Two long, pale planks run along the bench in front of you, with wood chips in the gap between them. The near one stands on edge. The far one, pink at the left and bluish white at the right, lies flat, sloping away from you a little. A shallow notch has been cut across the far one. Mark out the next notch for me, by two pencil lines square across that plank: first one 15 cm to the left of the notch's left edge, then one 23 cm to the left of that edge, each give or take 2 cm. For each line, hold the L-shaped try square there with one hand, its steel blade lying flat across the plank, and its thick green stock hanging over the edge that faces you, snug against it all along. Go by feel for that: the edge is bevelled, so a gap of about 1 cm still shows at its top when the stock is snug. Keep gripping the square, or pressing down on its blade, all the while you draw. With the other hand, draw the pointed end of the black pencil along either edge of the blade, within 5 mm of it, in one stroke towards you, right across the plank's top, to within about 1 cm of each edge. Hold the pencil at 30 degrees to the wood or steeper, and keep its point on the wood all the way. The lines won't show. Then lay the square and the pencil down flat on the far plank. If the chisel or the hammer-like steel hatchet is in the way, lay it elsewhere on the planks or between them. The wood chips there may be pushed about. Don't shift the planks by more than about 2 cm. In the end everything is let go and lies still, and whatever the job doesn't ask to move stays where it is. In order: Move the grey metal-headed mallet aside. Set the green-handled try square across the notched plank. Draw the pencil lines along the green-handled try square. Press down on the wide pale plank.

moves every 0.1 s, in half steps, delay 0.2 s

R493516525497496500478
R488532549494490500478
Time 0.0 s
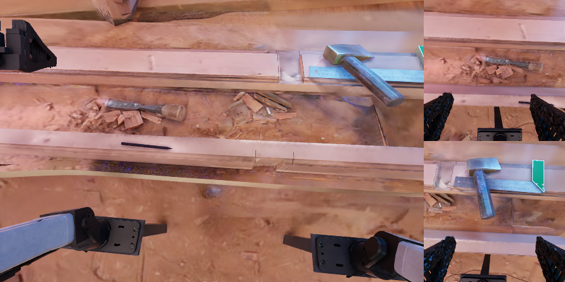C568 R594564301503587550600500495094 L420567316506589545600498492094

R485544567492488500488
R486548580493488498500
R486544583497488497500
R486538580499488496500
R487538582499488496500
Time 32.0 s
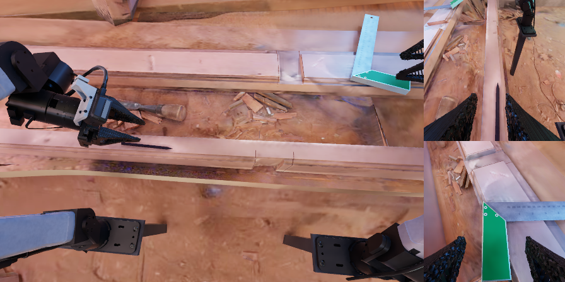C568 R601599332435571526548512587071 L460597295587548490487503401036

R490508504500500506491 L503520489492500500494
R483522505498498504491 L508542488493500498494
R480534505496496504495 L510556491
R482536510 L510554499
R485532516501494501500 L508544506
R488524516 L505528512
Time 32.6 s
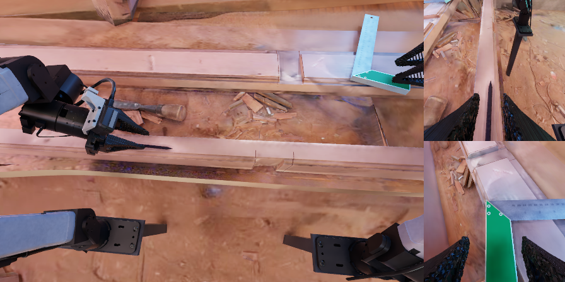C568 R600602331433571523548517586063 L461603292587547487486498401031

R488520516 L504524510
R489518515 L504522510
R488516514504496499500 L504524504
R488514514 L504522504
R488514514 L504520504
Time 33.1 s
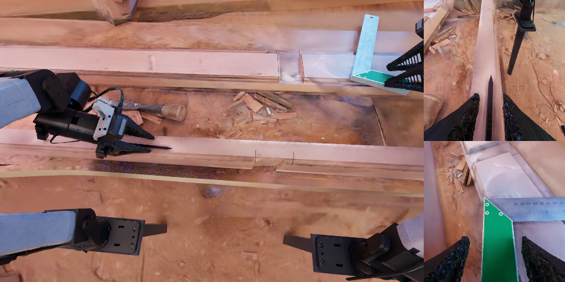C568 R599606331432570521546519587063 L462609292588547488486500401031

R488518514501496499500 L505518506
R488518514 L504518504
R489512512 L504512504
R492508512 L503508506
R494506511 L501508504
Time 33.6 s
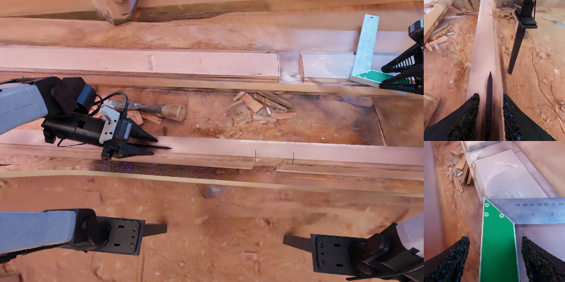C568 R597608332431570520545519587063 L463613292588547488486500401031

R495506510 L500508503
R495506510 L500508503
R495506510 L500508503
R495506510 L499508501
R495506510 L499508501
R494506508 L499508501
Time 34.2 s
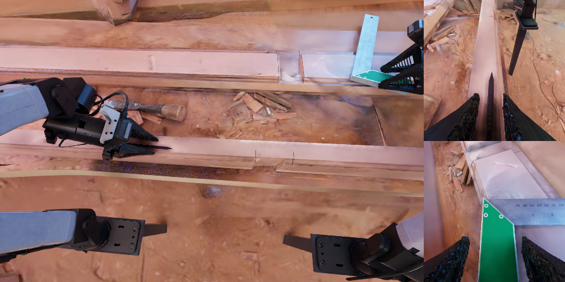C568 R597608332432570520545519587063 L463613292588546489487501401031

R496504504 L499508501
R497504503 L499508501
L499508501
L499508501
L499508501
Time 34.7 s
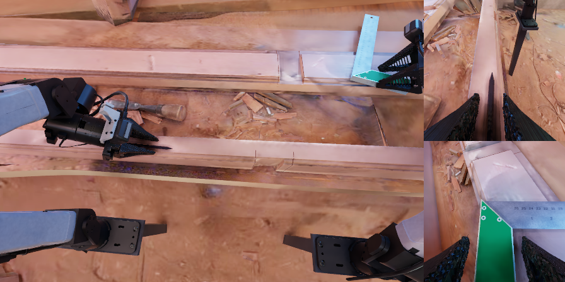C568 R597609333432570520544517588063 L463613292588545489487500401031

L497508500
R500500500500500500460 L497508500500502506470
R500500500500500500460 L497508500501502504470
R500500500500500500460 L497508497498502507488
R500500500500500500460 L496508496498502507495
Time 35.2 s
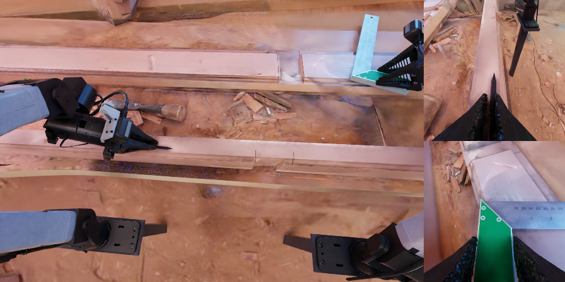C568 R596609333432570520544517588042 L463613293589545490488501401009

R500500500500500500460 L496508496498502507495
R500500500500500500460 L496508496500502506495
R500478500 L497468497485492508495
R500456500 L497430497471484507495
R494438500503500497490 L502416509460476509495
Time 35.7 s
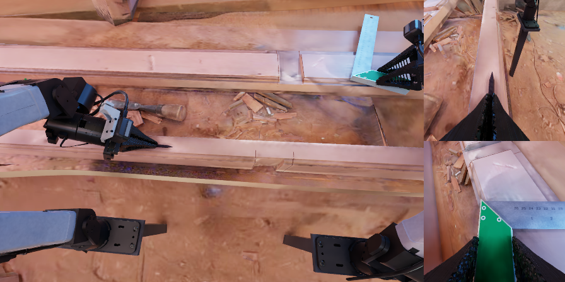C568 R596609333432570520544517588040 L463613293589545490489500401006

R485420498506502497490 L509410519456470508495
R461422492504498499490 L518438529449468506495
R443424487503494500490 L522460539446466506495
R431426487504492499490 L526472552447464504495
R427426485507490499490 L526478568453462505495
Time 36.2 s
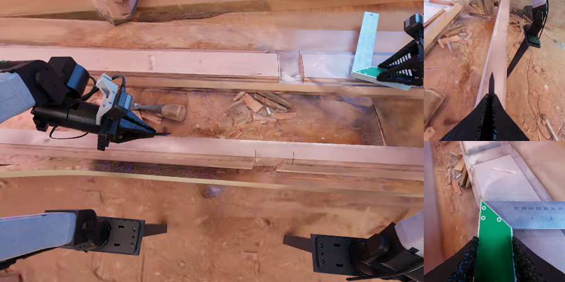C568 R594607334432571518543519588040 L465603297588547492503477403006

R427428482509492498490 L526480576456462505495
R429436481509494498490 L527478581459462505495
R431444484511496498490 L527478583462462505495
R435448494516498497490 L527480583462462505495
R438450500519498497490 L527480586463462507495
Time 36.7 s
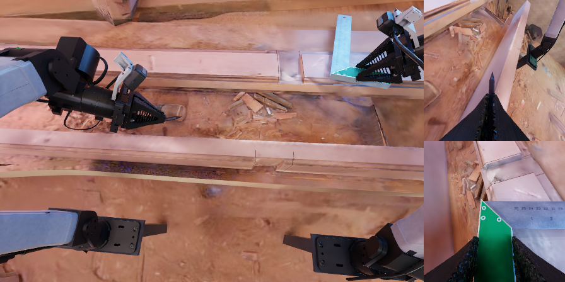C568 R580604332430571509536523591040 L471602306588547494524446419006

R439448504521498497490 L527480586464462505495
R437448505521498497490 L527478586464462505495
R437446505523498498490 L527478586464462505495
R437446505523496498490 L528478588466462507495
R437446505523496501490 L528478588467462505495
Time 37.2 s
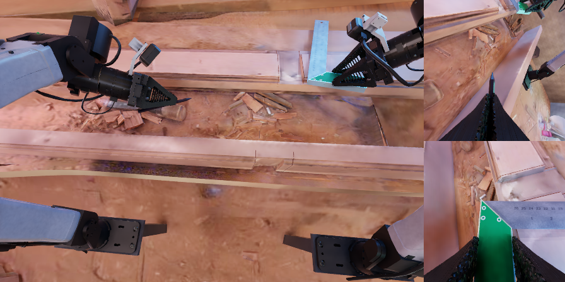C568 R566605330431572505531524592040 L476603317587550497541426447006

R436446507523498501490 L527478586467462505495
R436448507523498501490 L525478588467462505495
R434446508524498503490 L525476588467462505495
R436444510525498504490 L527476586467464505495
R437444511525498504490 L527476583466464507495
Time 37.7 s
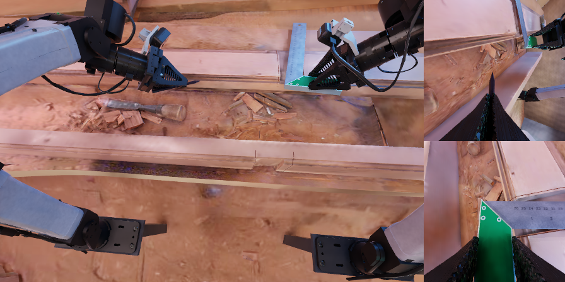C568 R552606328431573501527524593040 L481603330585553501552417481006

R436442512524496505490 L528478582464464505495
R429446511524494505490 L526482576460462507495
R427448509522494507490 L523486571459462508495
R433448512522496507490 L522486569457462509495
R436448512521498508490 L522486569457462509495
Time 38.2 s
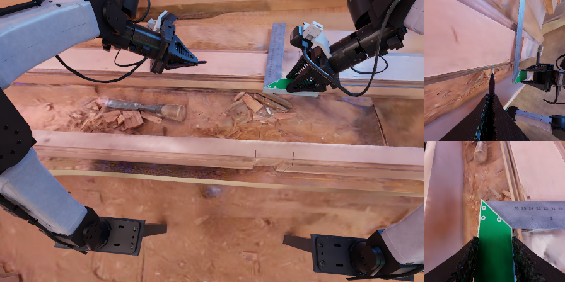C568 R539606327432573499522522595041 L487602344583556504555418514006

R434448514522498510490 L522488566456462508495
R434450514522496510490 L520490563456464508495
R454450518522498510490 L512492543469474507495
R458452519522498510490 L507494534470476508495
R463456522522500510490 L504494526473476509495
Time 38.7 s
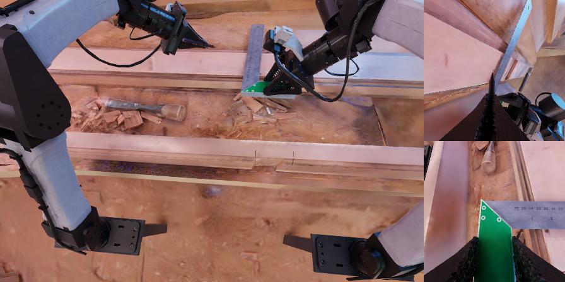C568 R526606325431572496517522596041 L493601357580560505551427546006

R462458524522498510490 L506494527474478507495
R465460521521498508490 L505496520481482506495
R473468521519498509490 L499498514484484506495
R482474525519498509490 L498498510487486506495
R486480526519498509490 L498496513488488505495
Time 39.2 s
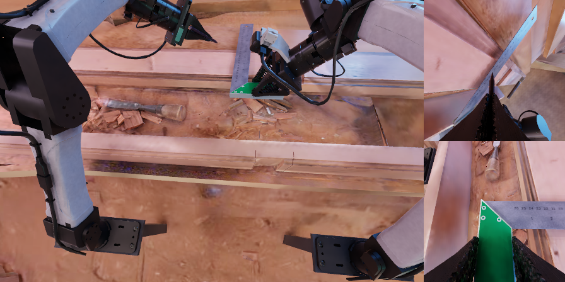C568 R520605325430572496515521597040 L495602361578562504546438564006

R483484523518496511490 L498496513491488505495
R482488522517494509490 L498498513491488505495
R481488520518494511490 L498498510491488505495
R482484519518494511490 L498498510494490505495
R484478518517494509490 L499494511498494504495
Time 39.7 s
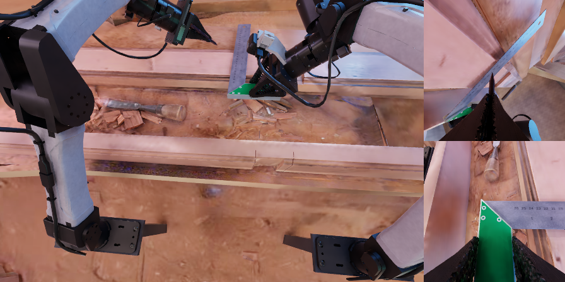C568 R519607325430571496515520597041 L495603361577563503542446573006

R487474515515496511490 L499492511
R487474515514496509490 L498492513504498504495
R487474515514496509490 L498492510506498503495
R487474515514496509490 L498492510506498503495
R487474515514496509490 L498492510506500503495
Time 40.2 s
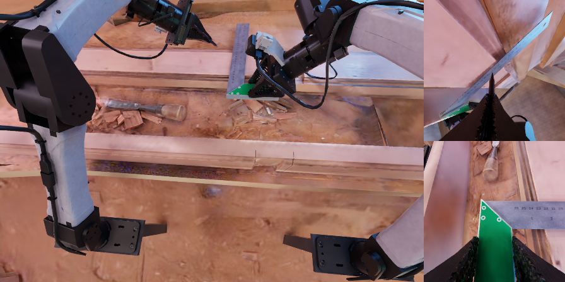C568 R518608326430571497514518597040 L495604361577564502540449577006

R485474513514496509490 L498492510506500503495
R487474515514496509490 L498492510506500503495
R487474515514496509490 L498492510508500503495
R487474515514496509490 L498492510508500503495
R487474515514496509490 L498490510508500503495
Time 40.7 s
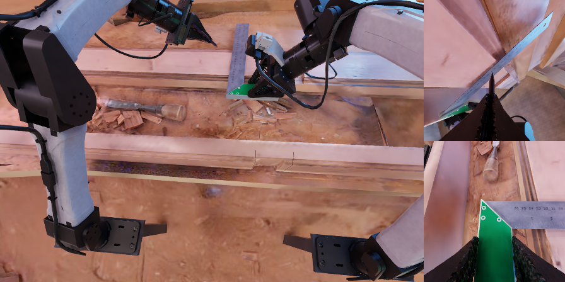C568 R518608326430571497514518597040 L495604361577564502540450577006

R487474515514496509490 L498492510507500505495
R489474515514496509490 L497492508506500503495
R491474514512496511490 L498492510507500505495
R494478511510498508490 L498490510508500503495
R495480510508498506490 L498490510508500503495
R497480508510498505490 L498490510508500503495
R497480508508498506490 L498490510508500503495
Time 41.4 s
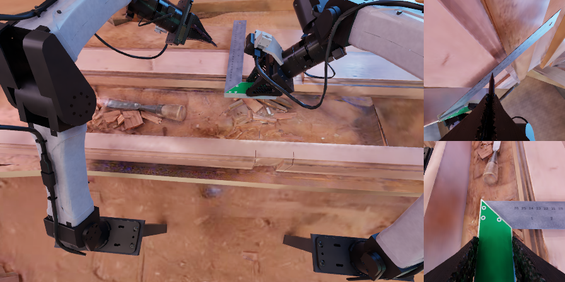C568 R517608327429570497513517598040 L495604361577564502540450577006

R497482508508498506490 L498492510508500503495
R497482508507498505490 L498490510507500502495
R498482507507498505490 L500490508507500502495
R498482507508498503490 L500490508507500502495
R498482507508498503490 L500490508507500502495
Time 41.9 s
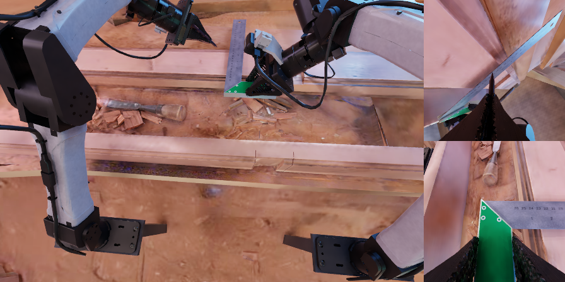C568 R517607327428570498512516598040 L495604361576564502540450577006

R498482507507498505490 L500490508506500503495
R498482507507498505490 L500490508506500503495
R498482507507498505490 L498492507
R498482507507498505490 L498498504
R498482507508498503490
R498482507508498503490
R500484508506500503490 L498500504
